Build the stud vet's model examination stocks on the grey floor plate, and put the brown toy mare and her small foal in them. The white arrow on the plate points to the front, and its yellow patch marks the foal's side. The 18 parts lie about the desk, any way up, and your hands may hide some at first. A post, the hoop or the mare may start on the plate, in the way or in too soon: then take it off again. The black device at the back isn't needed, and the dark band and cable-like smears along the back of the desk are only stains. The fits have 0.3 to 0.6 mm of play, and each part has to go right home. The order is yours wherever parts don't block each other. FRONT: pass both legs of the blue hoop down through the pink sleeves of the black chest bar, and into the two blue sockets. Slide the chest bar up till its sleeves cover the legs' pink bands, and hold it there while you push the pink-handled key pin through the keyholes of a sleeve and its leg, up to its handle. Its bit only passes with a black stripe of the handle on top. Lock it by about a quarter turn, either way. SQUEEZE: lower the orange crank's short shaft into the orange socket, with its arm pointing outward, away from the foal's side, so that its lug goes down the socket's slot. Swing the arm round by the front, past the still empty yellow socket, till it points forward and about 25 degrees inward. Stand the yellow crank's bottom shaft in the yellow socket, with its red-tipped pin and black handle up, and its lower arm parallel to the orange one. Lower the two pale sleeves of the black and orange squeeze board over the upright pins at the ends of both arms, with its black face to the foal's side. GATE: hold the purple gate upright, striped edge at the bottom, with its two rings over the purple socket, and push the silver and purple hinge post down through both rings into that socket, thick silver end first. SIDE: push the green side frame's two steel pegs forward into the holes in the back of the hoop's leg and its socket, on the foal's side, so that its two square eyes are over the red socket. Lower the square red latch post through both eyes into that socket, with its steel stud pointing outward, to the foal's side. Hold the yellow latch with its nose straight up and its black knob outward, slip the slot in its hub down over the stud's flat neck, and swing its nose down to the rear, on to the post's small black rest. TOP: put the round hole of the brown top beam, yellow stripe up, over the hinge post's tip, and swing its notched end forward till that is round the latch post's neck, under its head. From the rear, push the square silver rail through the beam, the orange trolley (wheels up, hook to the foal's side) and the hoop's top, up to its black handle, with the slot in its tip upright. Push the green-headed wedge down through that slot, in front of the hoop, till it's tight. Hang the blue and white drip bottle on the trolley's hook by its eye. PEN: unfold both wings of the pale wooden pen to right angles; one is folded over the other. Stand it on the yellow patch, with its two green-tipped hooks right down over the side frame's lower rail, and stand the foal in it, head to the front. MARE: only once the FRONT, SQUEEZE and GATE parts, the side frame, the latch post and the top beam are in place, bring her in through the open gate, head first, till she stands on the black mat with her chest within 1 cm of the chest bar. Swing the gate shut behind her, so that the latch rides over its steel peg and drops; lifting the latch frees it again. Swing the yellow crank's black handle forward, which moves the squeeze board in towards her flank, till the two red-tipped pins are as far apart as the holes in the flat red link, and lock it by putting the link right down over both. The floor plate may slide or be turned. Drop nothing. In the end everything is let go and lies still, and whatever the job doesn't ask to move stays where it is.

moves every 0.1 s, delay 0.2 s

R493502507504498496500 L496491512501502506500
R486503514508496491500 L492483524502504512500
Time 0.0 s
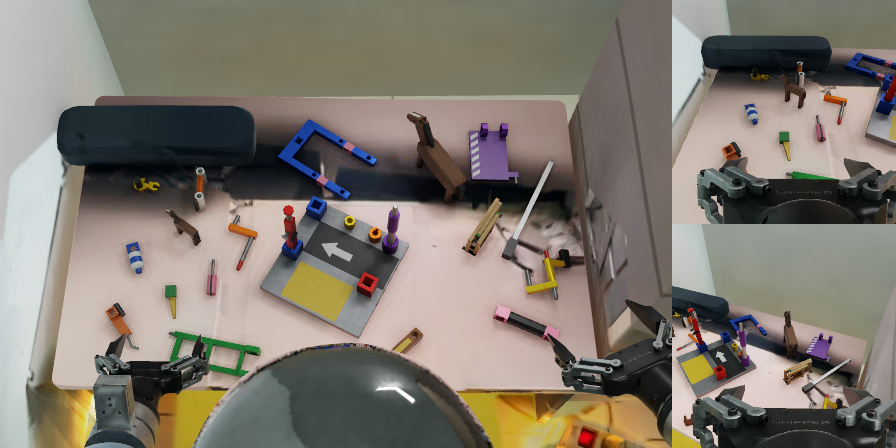C564 R573741337469556577592496540104e583706190 L440787348503562579600499497103e440730200

R483503514508496492500e511493499 L494479527504504512500e468506522
R482502514508496492500e516491500 L495479527504504511500e465505523
R481505513508495491500 L495480527502506513500
R482505512508496492500 L494480527503505512500
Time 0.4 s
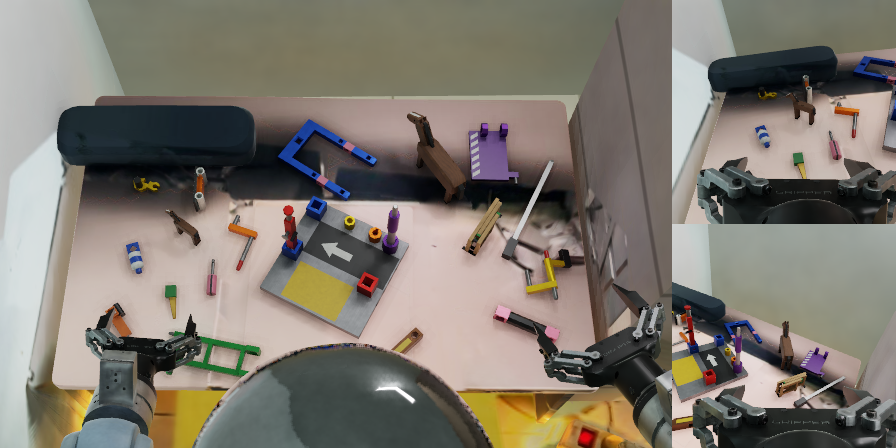C564 R568742342472551581588481543104e585706190 L437781356497560580599514493103e434732205

R484505513508496492500 L494480527503504512500
R483505515508496491500e514502509 L493481527502504513500
R484505514507496492500e516502510 L494481526503504511500
R482505513508495492500 L493481526503504512500
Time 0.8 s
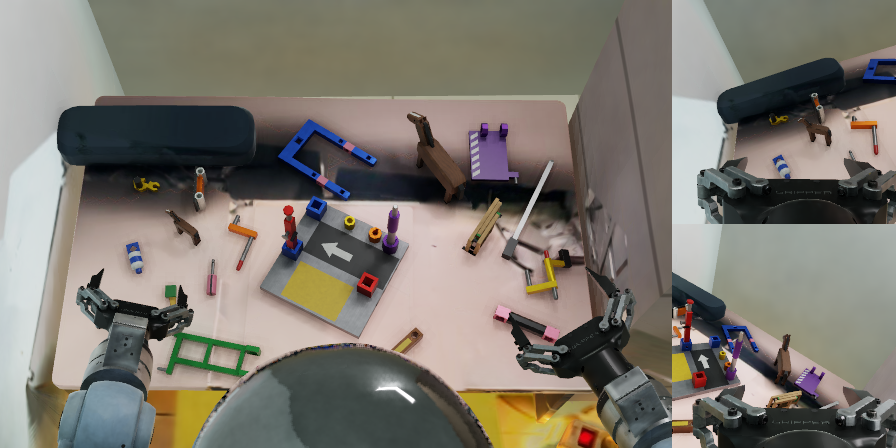C564 R562743348474543586582463543104e588706192 L433773367491556582594533487103e425734215

R483505515509495491500 L492482527502505514500
R484505514507496492500 L494481526503505512500
R484505515507496491500 L494483526502504510500
R482504517509495490500 L492482529501504512500e518511525
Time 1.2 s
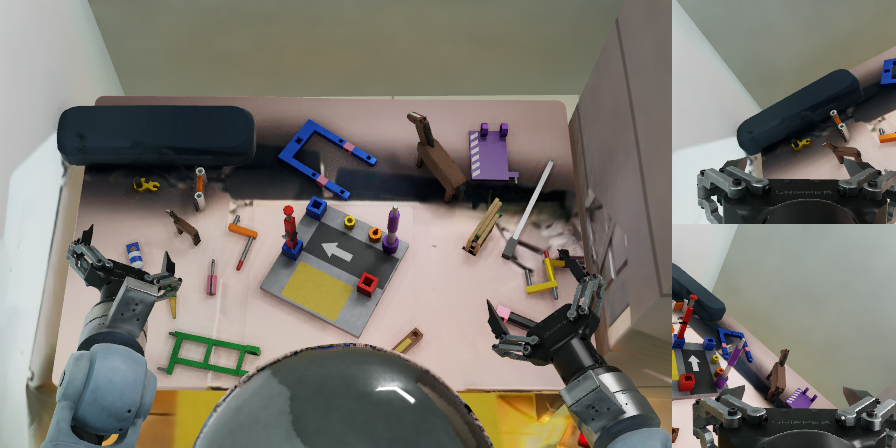C564 R554745354473535590573446543104e591710198 L430765378487551585584551482103e422736226

R484505515508496492500 L492483526501503511500e512508524
R483507519505495490500 L496484527500505511500
R479507525505494487500 L498484531498507513500
R483503522505495491500 L499485526499506510500e502502529
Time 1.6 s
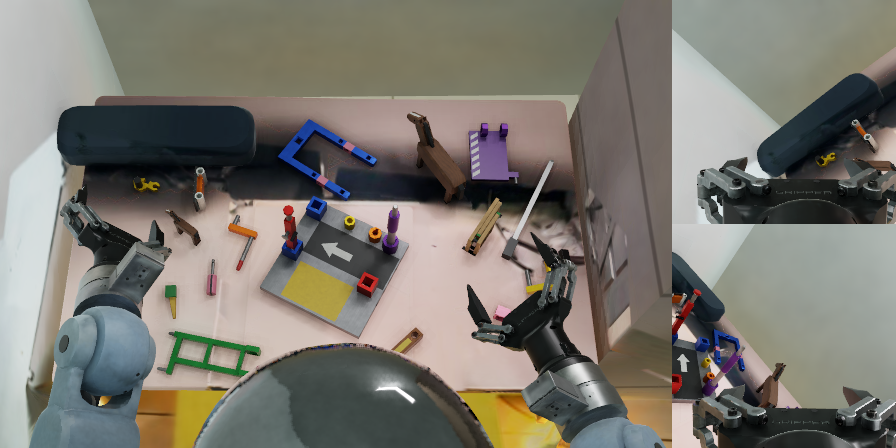C564 R548747360472530591563434541104e593715204 L427759387484549586574563477103e425739235

R484505523501495492500 L503490522497506508500
R483506528499495488500 L506494522494507508500
R482503530499495488500 L505489524494507509500e499497536
R482504530495494490500 L510494522492507507500e503496537
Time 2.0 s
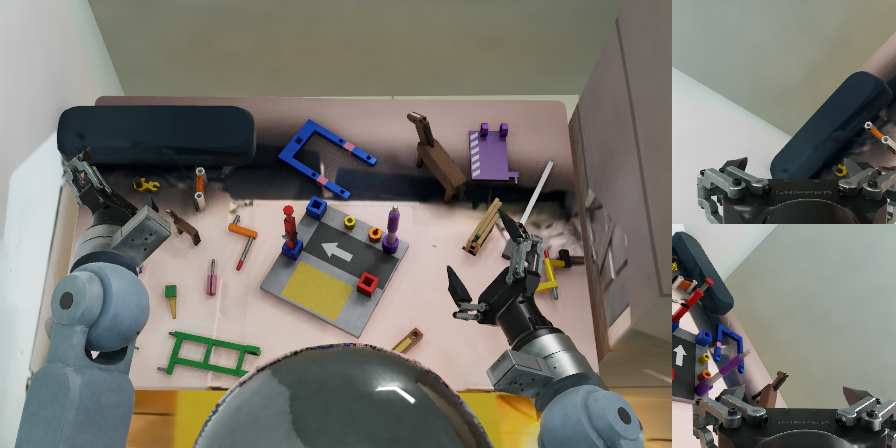C564 R541749370470531590548423543104e596722217 L427755397486552584561571466103e422738248

R484505532493495490500 L514498520491507505500
R488500531494496491500 L512497518492506505500
R487502530492496491500 L513500516490507505500
R488502533490496490500 L516502516488508505500e509490541
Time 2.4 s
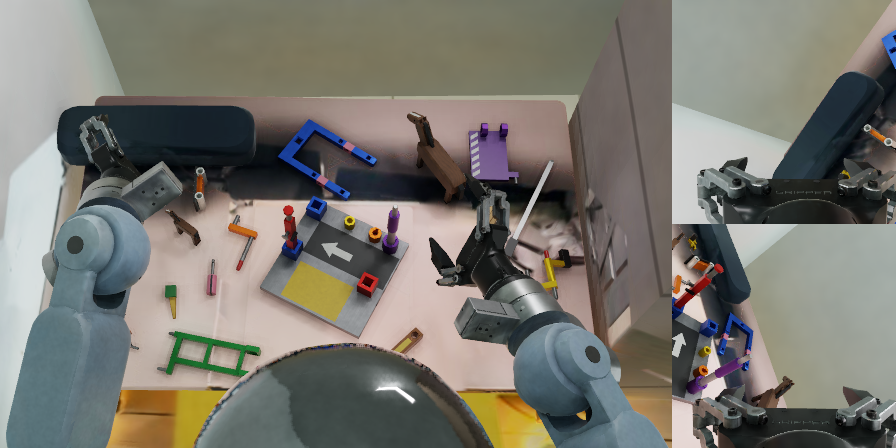C564 R534752381469544585533422552104e599728238 L431753405489562578551571451103e421735263

R489500528492497492500 L512500514490506504500e517494533
R490500529492497492500e488507553 L516502514490505502500
R488505531489496490500e482506561 L515504515487506504500
R490500528492498493500 L514502513490506504500
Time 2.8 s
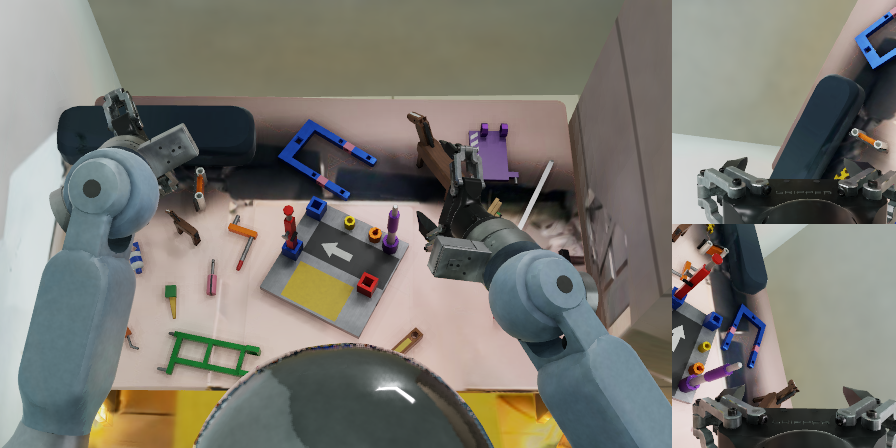C564 R530754392473559576519426565104e598730261 L437755410493574567542563435103e422731278

R491501528491498493500 L514501514490506504500e515485532
R489506530488497491500e477494559 L517506513487507504500e519481538
R491500529492498493500e473497546 L516502513490505502500
R489503527491497493500 L512503513490505503500
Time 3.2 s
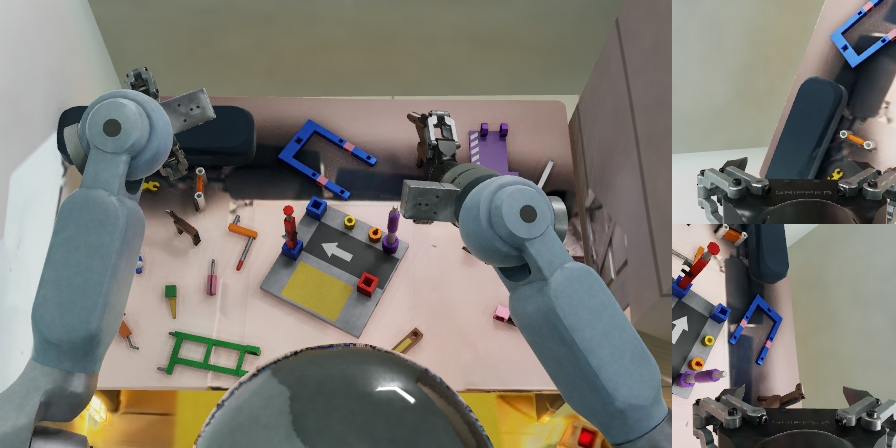C564 R525755403479573565507434575104e591729282 L444756415495584554532552421103e425723292

R490506530488497491500 L516506513487507504500
R492501528491498493500 L515502512490506503500
R493503527491498492500 L513503511490505503500e508467531
R492507526490497491500e475475544 L513506510488505504500e510461533
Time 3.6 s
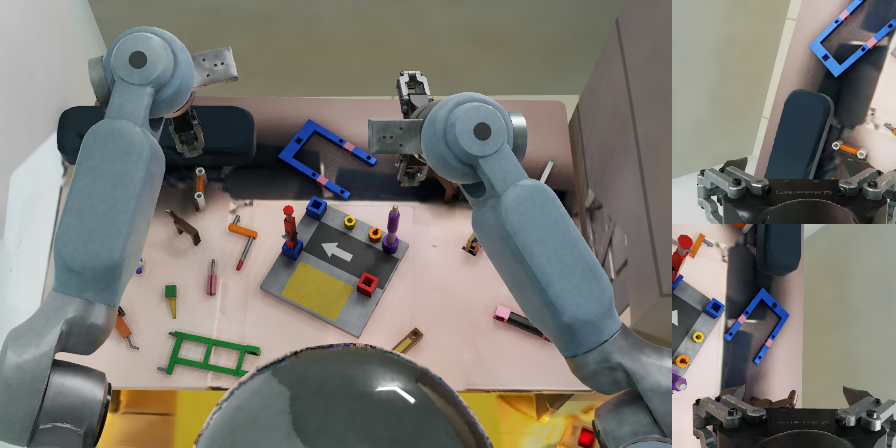C564 R520755414484582555498444583104e580724303 L450757421496591542523541412103e430713306

R491502526491498493500 L511502512489505505500
R498503515494499496500 L506502506494503502500
R499503512495499496500 L500502501
R497504511495499496500 L498503499e490492503
